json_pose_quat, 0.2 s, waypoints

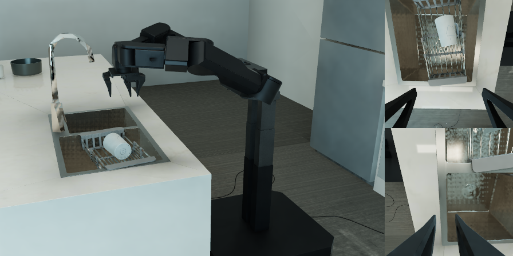R 546 -217 138, 0 7 -100, 100 0 0, 29. L 664 136 250, 1 -18 -98, -100 -1 -1, 99. Base. Camera 993 1762 706, -33 -88 -34, -94 35 0
{"right": {"position": [0.546, -0.217, 0.138], "rotation": [0.024, -0.707, -0.706, -0.024], "gripper": 0.029}, "left": {"position": [0.664, 0.136, 0.250], "rotation": [0.061, 0.707, -0.701, 0.067], "gripper": 0.099}, "base": [0.000, 0.000, 0.000]}

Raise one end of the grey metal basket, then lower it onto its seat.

{"right": {"position": [0.547, -0.217, 0.138], "rotation": [0.023, -0.709, -0.704, -0.025], "gripper": 0.030}, "left": {"position": [0.664, 0.136, 0.249], "rotation": [0.060, 0.708, -0.701, 0.063]}, "base": [0.020, -0.004, -0.001]}
